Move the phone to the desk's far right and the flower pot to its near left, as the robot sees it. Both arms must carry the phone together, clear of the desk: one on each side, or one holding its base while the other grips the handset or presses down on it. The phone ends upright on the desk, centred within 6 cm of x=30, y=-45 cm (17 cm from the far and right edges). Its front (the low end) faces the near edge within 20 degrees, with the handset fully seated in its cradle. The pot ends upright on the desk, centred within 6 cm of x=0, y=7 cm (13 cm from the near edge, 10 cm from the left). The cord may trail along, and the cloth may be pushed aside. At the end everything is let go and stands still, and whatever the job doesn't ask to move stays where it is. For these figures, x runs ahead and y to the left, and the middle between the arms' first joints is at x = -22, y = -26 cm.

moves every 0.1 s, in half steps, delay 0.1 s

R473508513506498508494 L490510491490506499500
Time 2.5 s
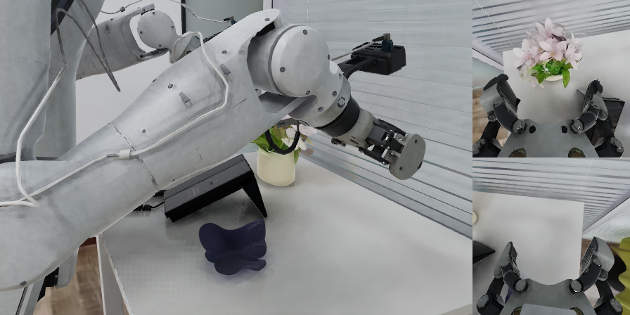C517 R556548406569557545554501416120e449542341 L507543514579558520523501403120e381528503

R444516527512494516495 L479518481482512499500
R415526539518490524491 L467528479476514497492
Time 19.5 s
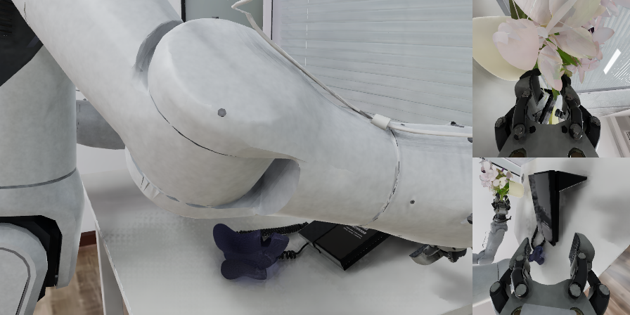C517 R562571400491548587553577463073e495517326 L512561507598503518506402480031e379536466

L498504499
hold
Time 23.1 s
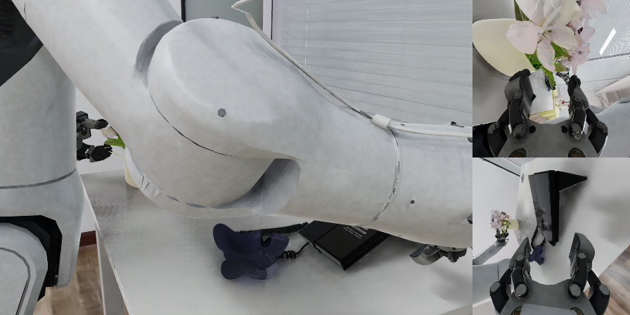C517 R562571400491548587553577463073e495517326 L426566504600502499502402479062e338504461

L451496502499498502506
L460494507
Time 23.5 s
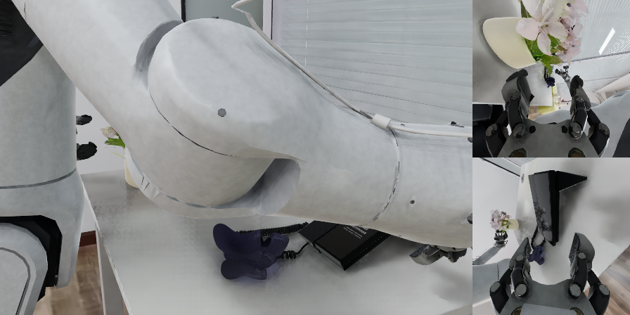C517 R562571400491548587553577463073e495517326 L417564505600503499502402479069e338503457

L496502499
L496502499
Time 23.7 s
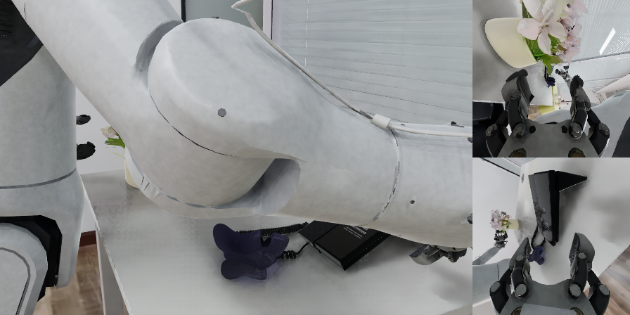C517 R562571400491548587553577463073e495517326 L417564505600503499502402479069e338503457

L496502499
L496502499
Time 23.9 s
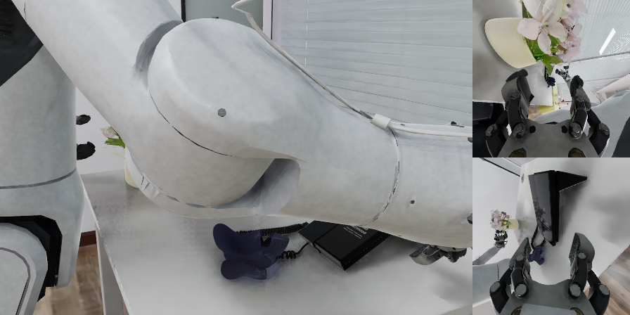C517 R562571400491548587553577463073e495517326 L417564505600503499502402479069e338503457

hold
hold
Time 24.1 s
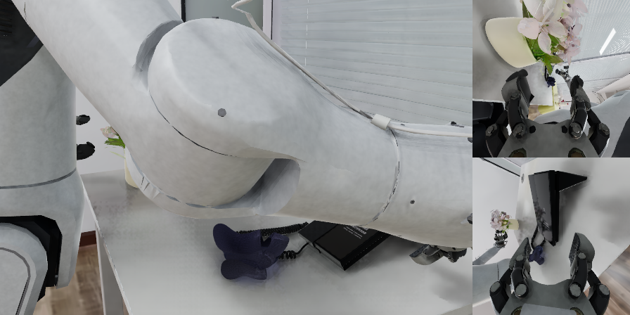C517 R562571400491548587553577463073e495517326 L417564505600503499503402479069e338503457

hold
hold
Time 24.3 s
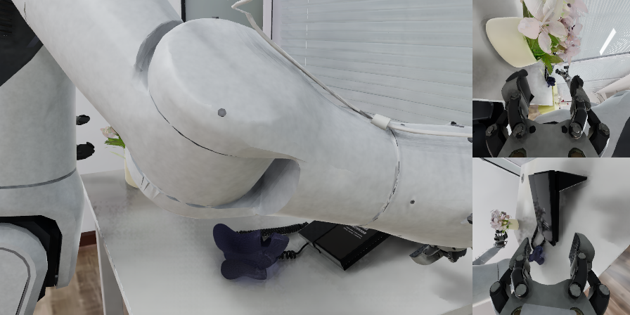C517 R562571400491548587553577463073e495517326 L417564505600503499503402480069e338503457

hold
hold
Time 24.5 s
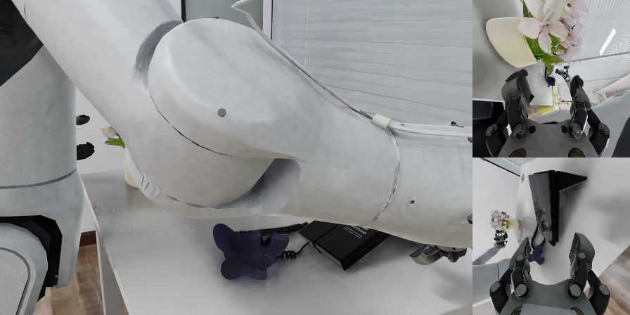C517 R562571400491548587553577463073e495517326 L417564505600503499503402480069e338503457

hold
hold
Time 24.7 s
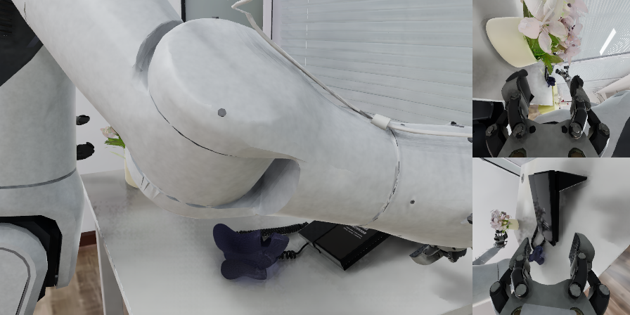C517 R562571400491548587553577463073e495517326 L417564505600503499503402480069e338503457

done
